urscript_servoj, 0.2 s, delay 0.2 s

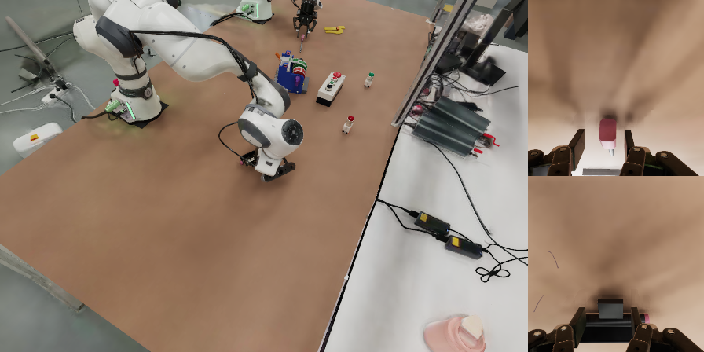R joints -34 48 32 -95 -11 109 30, 549 -538 23, -43 24 -87, -48 -88 -1, 52. L joints -88 -51 124 -170 20 183 -86, 326 417 21, 23 -69 -69, 95 32 -1, 45. Camera 859 -1163 863, -24 55 -80, 88 47 6
servoj([-0.5986, 0.8385, 0.5666, -1.6552, -0.1962, 1.8992, 0.5315]) # right
rq_move(103) # right
servoj([-1.5380, -0.8890, 2.1585, -2.9731, 0.3417, 3.1913, -1.5010]) # left
rq_move(126) # left

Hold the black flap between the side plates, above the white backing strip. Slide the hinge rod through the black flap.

servoj([-0.5898, 0.8547, 0.5588, -1.6381, -0.2116, 1.8984, 0.5438]) # right
servoj([-1.5486, -0.8932, 2.1620, -2.9594, 0.3234, 3.1931, -1.4915]) # left
